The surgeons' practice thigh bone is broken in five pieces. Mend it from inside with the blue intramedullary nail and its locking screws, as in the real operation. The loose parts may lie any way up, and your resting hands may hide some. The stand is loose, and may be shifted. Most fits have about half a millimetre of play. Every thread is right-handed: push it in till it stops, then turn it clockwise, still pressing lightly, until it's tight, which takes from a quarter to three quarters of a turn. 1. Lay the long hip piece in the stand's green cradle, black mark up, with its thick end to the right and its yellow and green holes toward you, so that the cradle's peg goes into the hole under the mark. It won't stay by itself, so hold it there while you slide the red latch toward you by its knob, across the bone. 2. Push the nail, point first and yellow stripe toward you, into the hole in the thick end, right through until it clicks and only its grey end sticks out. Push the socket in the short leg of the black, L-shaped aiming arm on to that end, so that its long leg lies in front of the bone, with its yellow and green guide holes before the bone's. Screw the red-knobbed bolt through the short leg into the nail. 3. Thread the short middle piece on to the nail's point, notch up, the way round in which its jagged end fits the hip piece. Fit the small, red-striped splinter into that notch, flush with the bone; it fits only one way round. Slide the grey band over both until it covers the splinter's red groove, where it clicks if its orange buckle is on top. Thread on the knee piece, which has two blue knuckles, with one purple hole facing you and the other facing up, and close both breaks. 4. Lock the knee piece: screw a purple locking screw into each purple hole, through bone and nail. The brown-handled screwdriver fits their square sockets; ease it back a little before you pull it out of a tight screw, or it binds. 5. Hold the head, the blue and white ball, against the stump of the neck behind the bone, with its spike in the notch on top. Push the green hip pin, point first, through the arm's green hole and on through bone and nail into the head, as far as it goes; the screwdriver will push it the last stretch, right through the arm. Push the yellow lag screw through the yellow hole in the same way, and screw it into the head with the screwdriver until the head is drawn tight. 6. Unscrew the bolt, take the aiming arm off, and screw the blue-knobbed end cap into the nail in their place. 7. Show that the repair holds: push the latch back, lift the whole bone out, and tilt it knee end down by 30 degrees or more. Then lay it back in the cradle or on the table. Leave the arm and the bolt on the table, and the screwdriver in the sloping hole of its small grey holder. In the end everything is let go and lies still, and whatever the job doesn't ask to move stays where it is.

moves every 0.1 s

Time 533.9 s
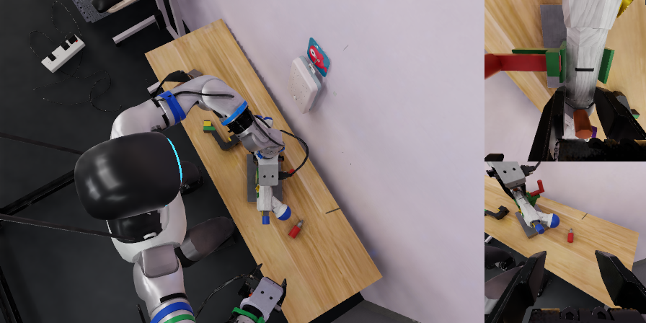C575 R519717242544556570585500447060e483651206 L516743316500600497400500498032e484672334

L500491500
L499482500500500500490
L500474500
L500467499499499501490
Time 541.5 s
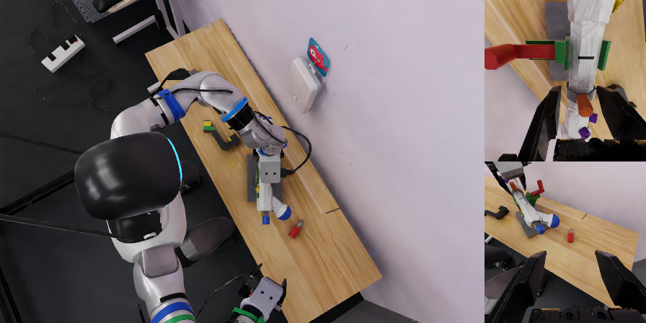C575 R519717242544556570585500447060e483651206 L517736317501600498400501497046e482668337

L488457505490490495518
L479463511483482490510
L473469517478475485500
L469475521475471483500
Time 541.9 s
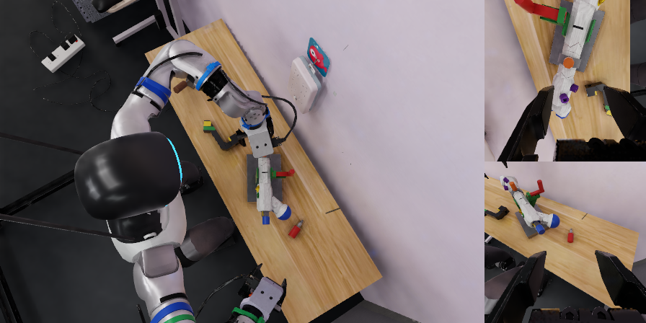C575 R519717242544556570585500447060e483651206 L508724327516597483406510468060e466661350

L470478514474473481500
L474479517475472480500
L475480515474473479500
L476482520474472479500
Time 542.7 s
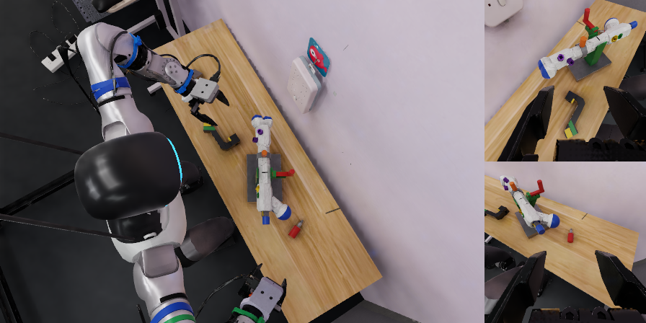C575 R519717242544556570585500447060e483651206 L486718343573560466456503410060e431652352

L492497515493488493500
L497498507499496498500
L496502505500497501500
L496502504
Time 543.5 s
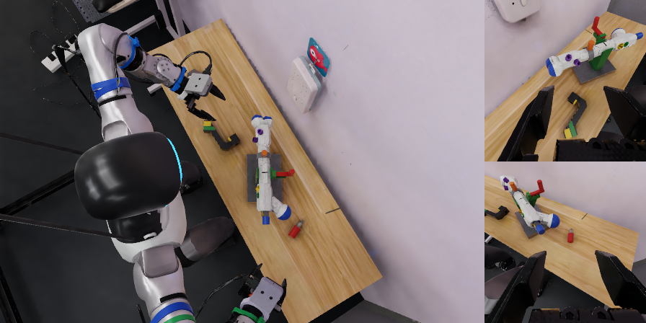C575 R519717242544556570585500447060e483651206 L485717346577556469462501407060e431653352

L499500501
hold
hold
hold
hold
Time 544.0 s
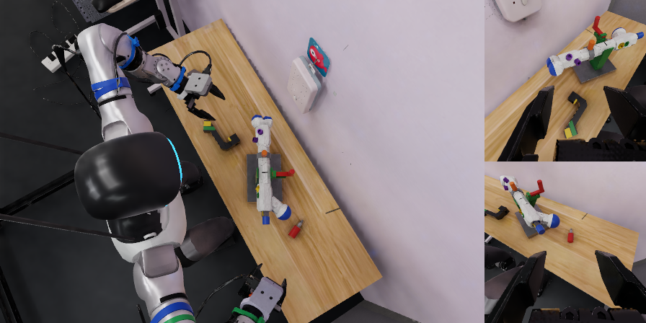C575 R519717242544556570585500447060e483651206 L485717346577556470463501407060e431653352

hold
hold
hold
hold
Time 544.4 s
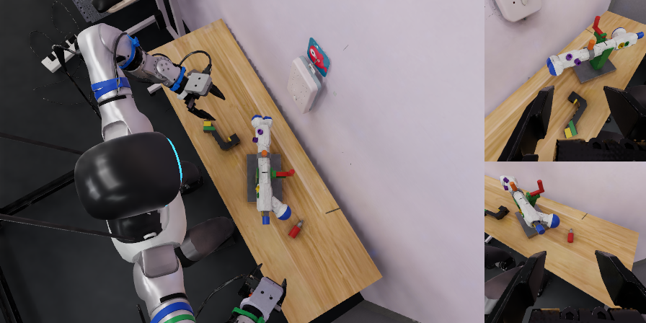C575 R519717242544556570585500447060e483651206 L485717346577556470463501407060e431653352

hold
hold
hold
hold
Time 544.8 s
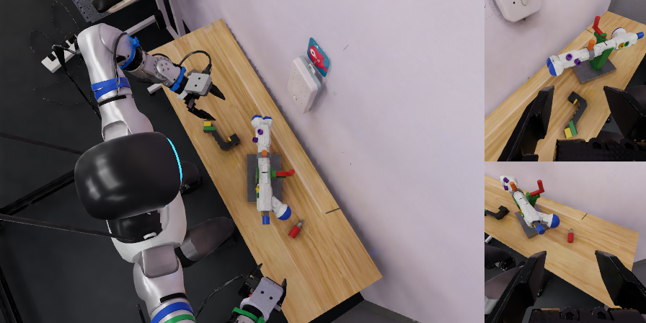C575 R519717242544556570585500447060e483651206 L485717346577556470463501407060e431653352

done
